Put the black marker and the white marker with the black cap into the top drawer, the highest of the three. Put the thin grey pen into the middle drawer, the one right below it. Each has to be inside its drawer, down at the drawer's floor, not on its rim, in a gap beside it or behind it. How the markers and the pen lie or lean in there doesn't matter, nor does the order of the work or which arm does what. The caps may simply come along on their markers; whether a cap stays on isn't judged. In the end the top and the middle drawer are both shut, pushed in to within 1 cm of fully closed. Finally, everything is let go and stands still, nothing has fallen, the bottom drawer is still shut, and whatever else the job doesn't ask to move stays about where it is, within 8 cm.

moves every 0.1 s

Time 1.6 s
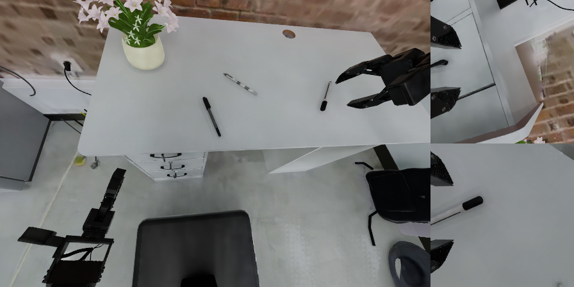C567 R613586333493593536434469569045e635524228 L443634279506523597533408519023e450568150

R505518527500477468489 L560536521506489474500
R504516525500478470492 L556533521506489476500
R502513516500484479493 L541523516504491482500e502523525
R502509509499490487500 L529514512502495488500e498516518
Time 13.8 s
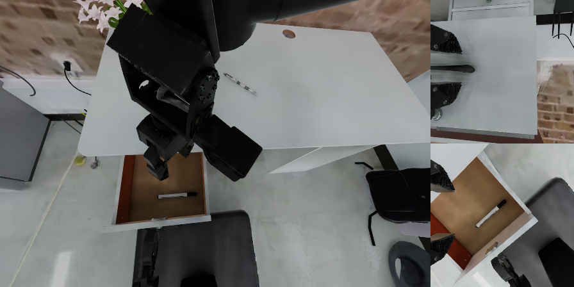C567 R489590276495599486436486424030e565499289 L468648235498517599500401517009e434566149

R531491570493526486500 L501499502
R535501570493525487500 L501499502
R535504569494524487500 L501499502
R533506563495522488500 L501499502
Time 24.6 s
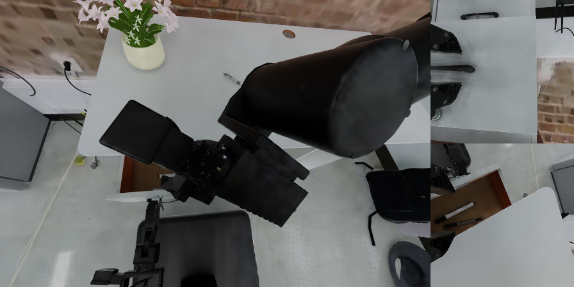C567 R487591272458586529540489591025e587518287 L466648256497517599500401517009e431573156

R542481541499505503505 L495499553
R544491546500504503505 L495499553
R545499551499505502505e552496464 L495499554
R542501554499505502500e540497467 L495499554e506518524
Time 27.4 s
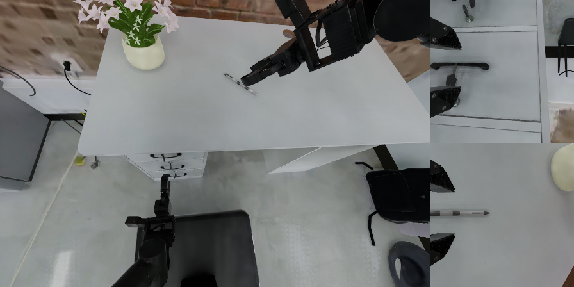C567 R539591347454582535560500580030e617517266 L467690285494537593497407537020e446593189

L494511504
L493504502
L494501500
L495501500
L494501500
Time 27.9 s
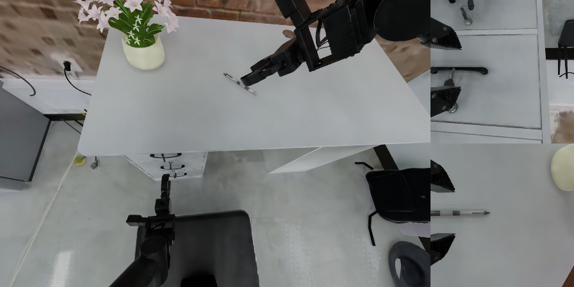C567 R539591347454582535560500580030e617517266 L466692286494537593497407537020e447594192

L494501500
L496500500
L497500500
hold
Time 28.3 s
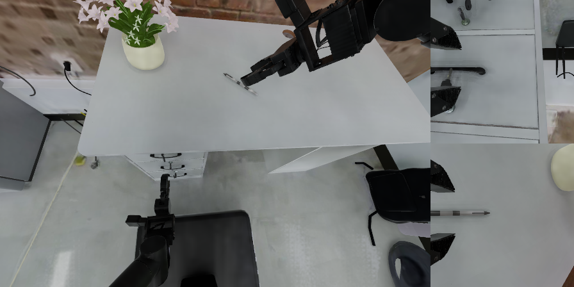C567 R539591347454582535560500580030e617517266 L465692286493537592497407537020e447594192

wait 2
R498507502 L499500501
R495514504 L499501503
R494520505 L499502507
R495521506 L499504510
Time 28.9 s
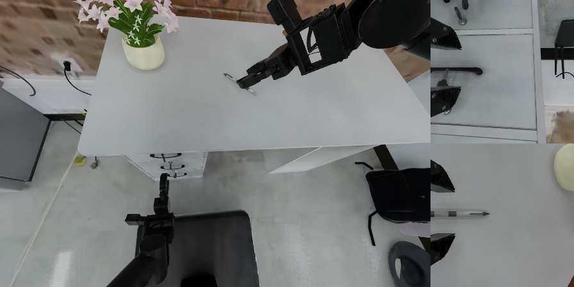C567 R537595349454582534560500580030e616518268 L464692287493538592498407538020e447594193

R497516505 L500504515e497503518
R498512503 L499505517e497503522
R499505503500500500469 L500504517
R500503501500500500469 L500504514
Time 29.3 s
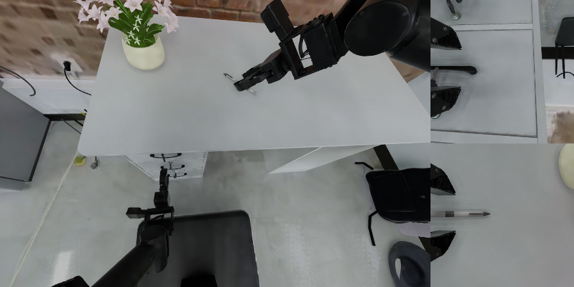C567 R536600350454582534560500580023e614520270 L463694293492537592498407537020e447595201

R501500502500500500477 L502504511
R501500501500500500493 L503503510
R501500501501500500493 L503502505500500499480
R501500501501500500493 L503500502500500499480
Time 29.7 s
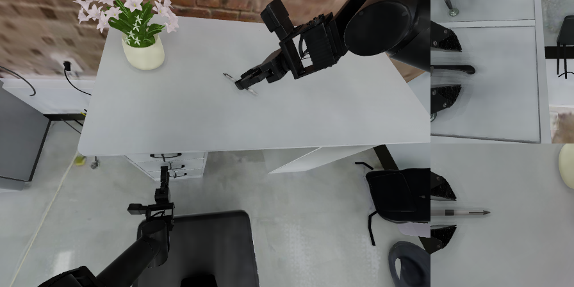C567 R536600350454582534560500580007e614520270 L463696297493537592497407537012e449595205

L502500500500500500486
L502500500500500500491
L502500500500500500491
L502500500500500500491
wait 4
R500493500 L502500495
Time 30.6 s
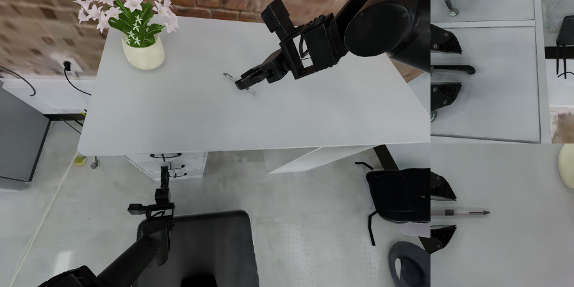C567 R536600350454582534560500580007e614520269 L463696296492537592498407537009e449595204

R500485500 L503500490
R495470490500499499493 L504500476
R490460480501497499493 L505500466
R482463462503495499493 L507500454
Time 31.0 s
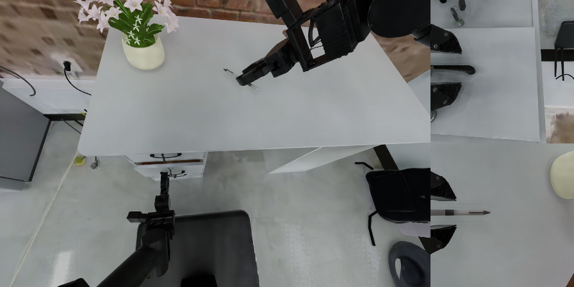C567 R534589344454582534558499581007e616516268 L464696287492538592497407537009e448595199

R478473448503494498493 L508500448
R474488436501493498493 L508500444e494494471
R473494436502493498493 L508500444e495494473
R474500435502494498493 L508500445
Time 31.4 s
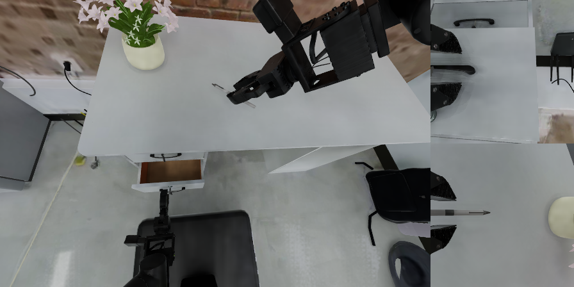C567 R524585323454583532553496585007e619514264 L465696269492537592497407537009e447593189

R472500435502493498493 L508500444
R469500437502493498493 L508500443
R466501437502493498493 L508500444
R462501439501493498493 L507500450
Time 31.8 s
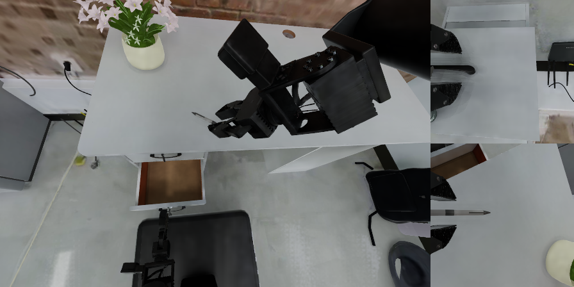C567 R510585296455583531545492589007e614514269 L467696246492537592498407537009e449591181

R460501440501494498493 L506500457
R456503444501494498493 L505500471
R454506446501493498493 L503500481
R458521455501493497493e436504532 L502500491
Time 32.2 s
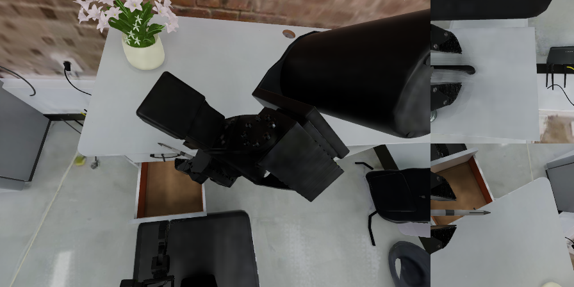C567 R491587276454584529538488592007e595515283 L468696236492537593498407537009e451590179

R464534462501492497493e437514525 L502499495
R477552476501493496493 L501499497e494500500
R484563486501494497493 L501500497e493501501
R495567494500496497493 L502499499
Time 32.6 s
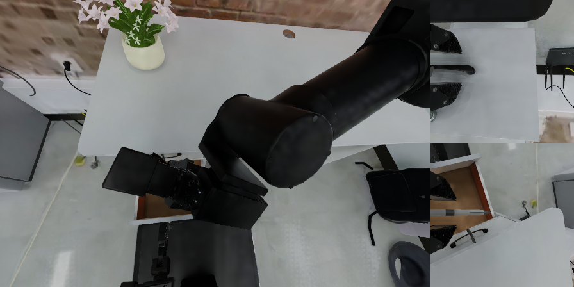C567 R480607268454584527528485595007e578525289 L468696235492538592497407538009e451590179

R500564498500496497493
R502547501500497497493
R503531500500498497493
R501514501
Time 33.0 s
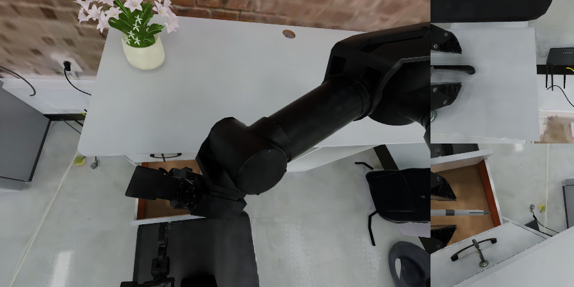C567 R481623268455585526524484596007e576534289 L468696235492538592498407538009e450590179

R501505500
hold
hold
hold
R499509501
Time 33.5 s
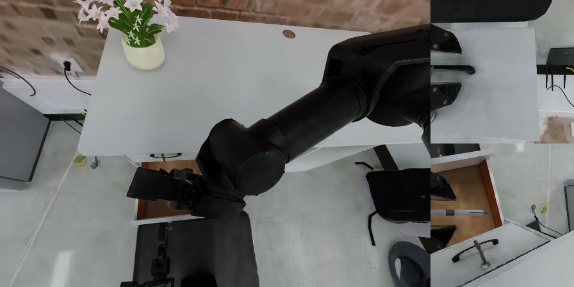C567 R481624268456586526524484596007e575535289 L468696235492538592498407538009e450590179

R499519502500499499493
R501542501500498499493
R500558503
R504572501
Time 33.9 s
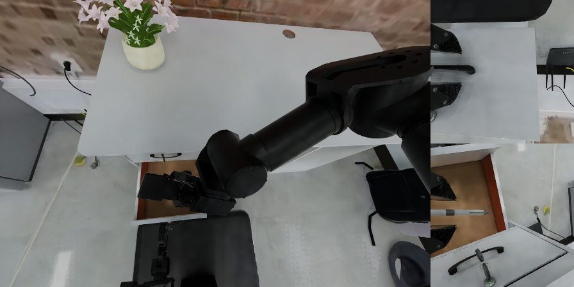C567 R480641270454585526521482596007e573544286 L468696235492538592498407538009e450590179

R503574503
R504576503
R503576504e492546476
R504576504e492547471
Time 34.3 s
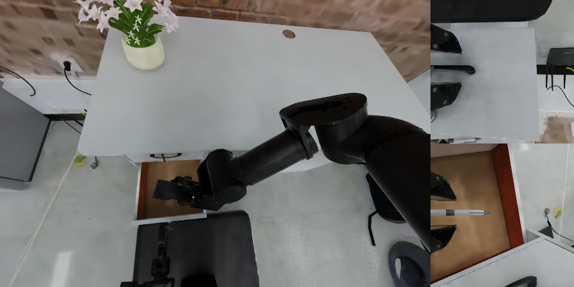C567 R480671271455585525521483596007e569560279 L468696235492538592498407538009e450590179

R503576503
R502572504
R503571504
R504555505e486533465
